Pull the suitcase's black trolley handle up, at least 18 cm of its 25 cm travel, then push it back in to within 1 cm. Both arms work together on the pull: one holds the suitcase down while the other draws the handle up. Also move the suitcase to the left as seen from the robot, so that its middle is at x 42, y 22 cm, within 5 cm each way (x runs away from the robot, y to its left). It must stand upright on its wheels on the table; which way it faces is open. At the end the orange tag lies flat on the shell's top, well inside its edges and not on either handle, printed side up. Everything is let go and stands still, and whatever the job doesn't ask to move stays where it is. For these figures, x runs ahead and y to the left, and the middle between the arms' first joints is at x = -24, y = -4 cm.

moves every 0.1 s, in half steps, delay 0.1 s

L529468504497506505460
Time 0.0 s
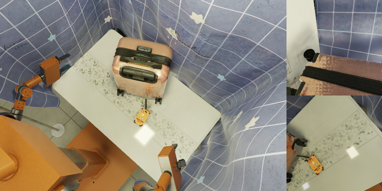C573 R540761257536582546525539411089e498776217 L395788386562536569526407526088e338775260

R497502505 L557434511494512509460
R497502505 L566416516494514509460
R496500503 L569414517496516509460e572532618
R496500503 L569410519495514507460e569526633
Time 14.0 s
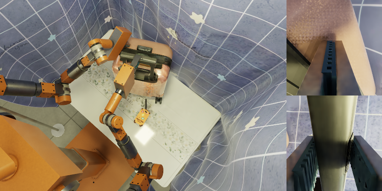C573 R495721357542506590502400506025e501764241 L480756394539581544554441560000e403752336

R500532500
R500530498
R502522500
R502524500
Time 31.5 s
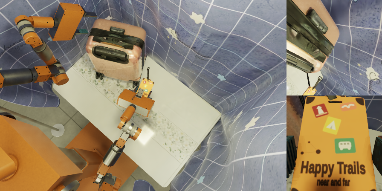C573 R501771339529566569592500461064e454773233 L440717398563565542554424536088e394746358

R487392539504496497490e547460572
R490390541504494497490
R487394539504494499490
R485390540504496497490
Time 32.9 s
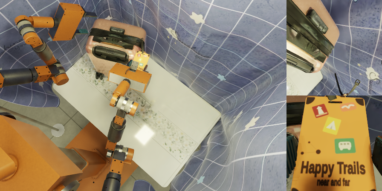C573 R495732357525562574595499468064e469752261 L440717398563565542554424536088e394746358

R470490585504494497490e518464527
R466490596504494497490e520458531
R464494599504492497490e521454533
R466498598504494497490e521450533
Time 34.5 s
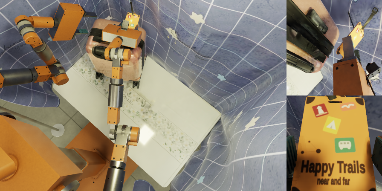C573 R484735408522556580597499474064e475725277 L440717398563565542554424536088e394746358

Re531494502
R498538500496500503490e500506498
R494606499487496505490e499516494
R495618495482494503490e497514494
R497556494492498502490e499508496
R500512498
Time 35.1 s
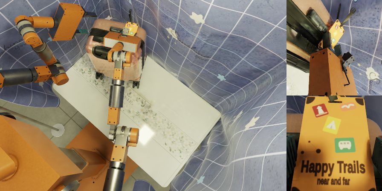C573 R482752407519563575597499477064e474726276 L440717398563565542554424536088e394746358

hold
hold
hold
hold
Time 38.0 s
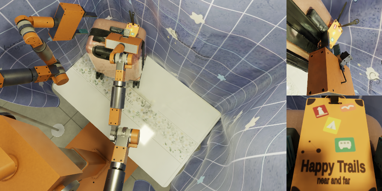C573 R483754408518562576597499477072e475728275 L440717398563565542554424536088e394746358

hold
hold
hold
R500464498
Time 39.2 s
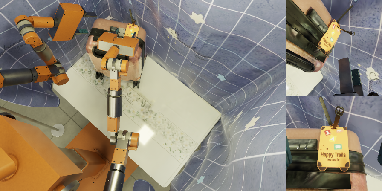C573 R480728393519557580597500477075e475734273 L440717398563565542554424536088e394746358

R497492494
hold
hold
hold
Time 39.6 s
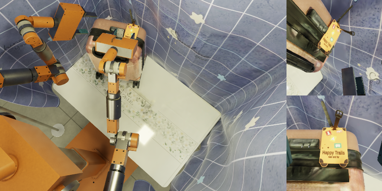C573 R479725391519556581597500477075e474735272 L440717398563565542554424536088e394746358

hold
hold
hold
hold
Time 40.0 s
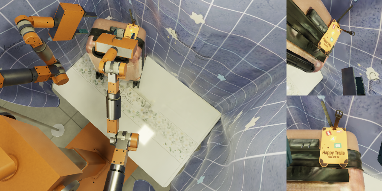C573 R479725391519556581597500477075e474735272 L440717398563565542554424536088e394746358

hold
hold
hold
hold
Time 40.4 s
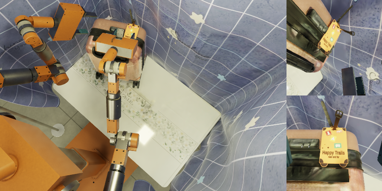C573 R479725391519556581597500477075e474735272 L440717398563565542554424536088e394746358

hold
hold
hold
hold
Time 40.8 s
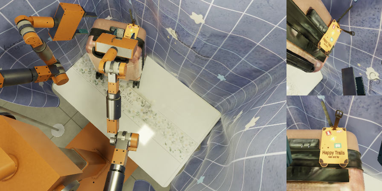C573 R479725391519556581597500477075e474735272 L440717398563565542554424536088e394746358

done
